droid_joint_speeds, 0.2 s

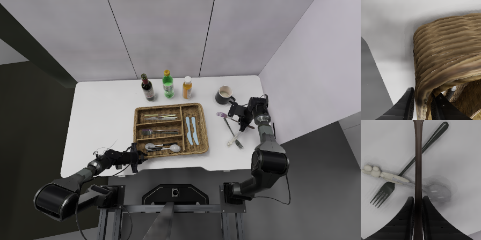R joints -8 103 -74 -3 67 -73, 334 -368 132, -1 0 -100, 90 -44 -1, 7. L joints -21 81 -19 -68 28 -52, 175 140 68, 15 -52 -84, 99 7 13, 17. Camera 29 -39 1012, 35 -1 -94, -2 -100 1

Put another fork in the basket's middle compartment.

[0.37, -0.06, 0.10, 0.02, -0.03, 0.12, 1.00, 0.00, 0.00, 0.00, 0.00, 0.00, 0.00, 0.92]
